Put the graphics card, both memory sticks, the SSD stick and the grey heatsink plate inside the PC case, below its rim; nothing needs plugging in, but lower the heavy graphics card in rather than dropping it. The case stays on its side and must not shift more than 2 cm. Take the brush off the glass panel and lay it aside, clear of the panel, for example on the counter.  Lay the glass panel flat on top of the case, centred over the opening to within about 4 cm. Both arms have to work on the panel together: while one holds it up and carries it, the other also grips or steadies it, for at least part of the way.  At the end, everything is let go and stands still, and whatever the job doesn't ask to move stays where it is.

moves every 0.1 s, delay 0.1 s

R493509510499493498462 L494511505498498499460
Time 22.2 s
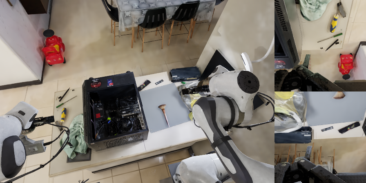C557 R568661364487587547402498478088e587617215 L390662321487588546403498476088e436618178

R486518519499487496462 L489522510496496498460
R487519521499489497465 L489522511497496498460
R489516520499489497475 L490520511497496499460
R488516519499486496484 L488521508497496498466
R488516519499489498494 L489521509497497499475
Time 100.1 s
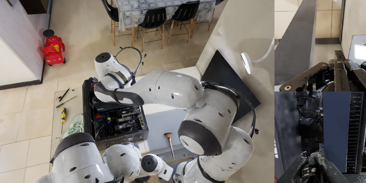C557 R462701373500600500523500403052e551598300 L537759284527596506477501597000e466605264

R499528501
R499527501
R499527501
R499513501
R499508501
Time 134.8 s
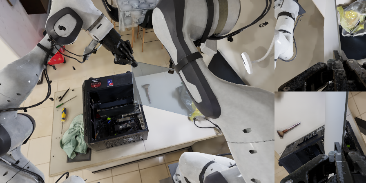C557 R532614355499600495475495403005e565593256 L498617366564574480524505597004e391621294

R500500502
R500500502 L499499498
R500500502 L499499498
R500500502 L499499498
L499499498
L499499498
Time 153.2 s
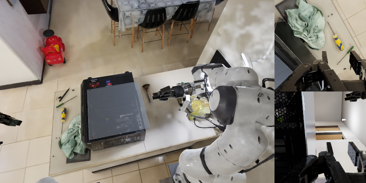C557 R521690371403500477500400500031e583599310 L368654317505598517405500533040e366634196

hold
hold
hold
hold
hold
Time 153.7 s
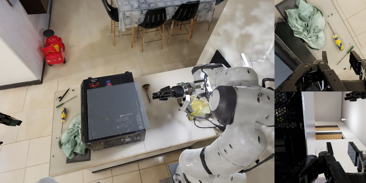C557 R521690372403500477500400500031e583599311 L368654317505598517405500533040e366634196

hold
hold
hold
hold
hold
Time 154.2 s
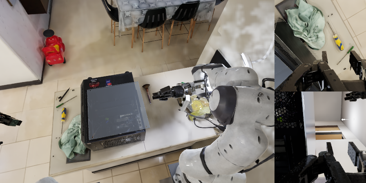C557 R521690371403500477500400500031e583599311 L368654317505598517405500533040e366634196

done
